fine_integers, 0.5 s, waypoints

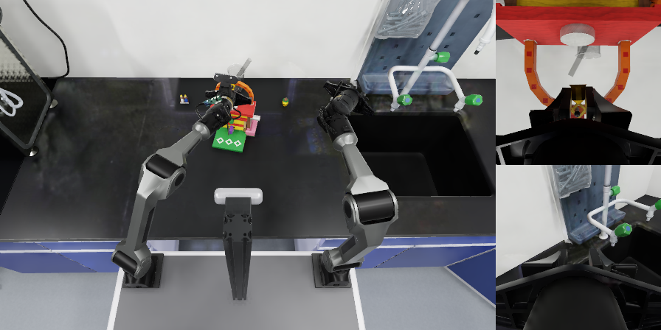R 458 -361 343, 75 -53 -41, -61 -79 -9, 30. L 593 21 210, 88 -17 -44, 19 98 0, 17. Camera -199 -12 1038, 50 -2 -87, -1 -100 2
45783,-36116,34343,22701,-8515,15256,2962,59292,2144,21042,1927,20165,-1265,1667

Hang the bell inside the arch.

45778,-36117,34329,22702,-8512,15252,3034,59306,1997,20879,1953,20143,-1257,0
